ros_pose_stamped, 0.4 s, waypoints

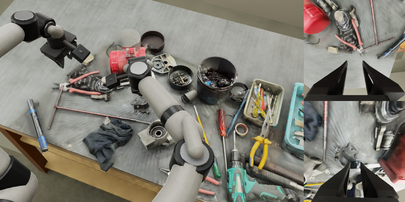R 533 43 53, 7 -2 -100, 87 49 5, 27. L 505 304 137, -1 0 -100, -98 18 1, 41. Camera 4 -191 947, 48 18 -86, 35 -94 0
right_pose: {position: {x: 0.5335, y: 0.0434, z: 0.0525}, orientation: {x: 0.504, y: 0.863, z: 0.007, w: 0.035}}
right_gripper: {position: 0.0270}
left_pose: {position: {x: 0.5052, y: 0.3038, z: 0.1366}, orientation: {x: 0.641, y: -0.768, z: -0.002, w: 0.003}}
left_gripper: {position: 0.0409}

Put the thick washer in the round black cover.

right_pose: {position: {x: 0.5148, y: 0.0605, z: 0.0464}, orientation: {x: 0.498, y: 0.867, z: -0.004, w: 0.004}}
right_gripper: {position: 0.0275}
left_pose: {position: {x: 0.5052, y: 0.3039, z: 0.1365}, orientation: {x: 0.641, y: -0.768, z: -0.002, w: 0.003}}
left_gripper: {position: 0.0423}
